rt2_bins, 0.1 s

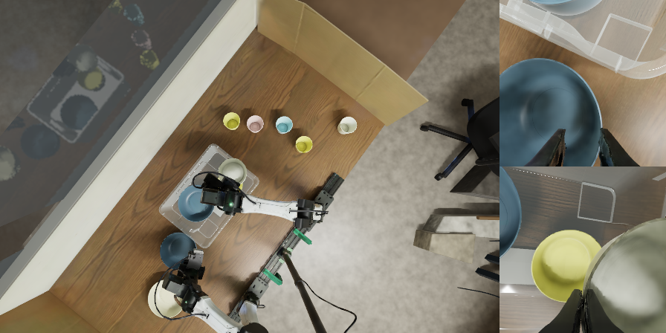R 400 -97 210, 33 -16 -93, 11 -97 20, 4. L 324 237 140, 40 -34 -85, -88 -41 -24, 26. Camera 307 -146 1443, 5 -6 -100, -79 -61 0

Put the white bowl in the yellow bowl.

0 128 130 128 129 127 129 255 128 128 127 128 127 128 184
